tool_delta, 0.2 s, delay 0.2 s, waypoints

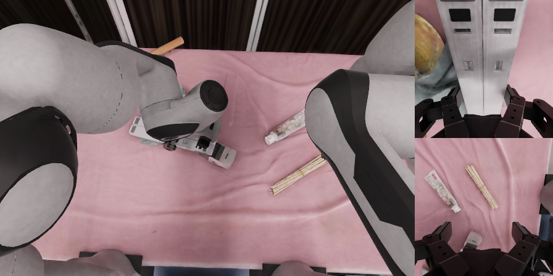R 254 554 220, -1 100 -3, -5 -3 -100, 85. L -99 810 324, -37 92 11, -30 0 -95, 58. Camera 853, 1 93 36, 100 -1 0

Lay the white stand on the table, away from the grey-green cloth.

L482500458500499500460
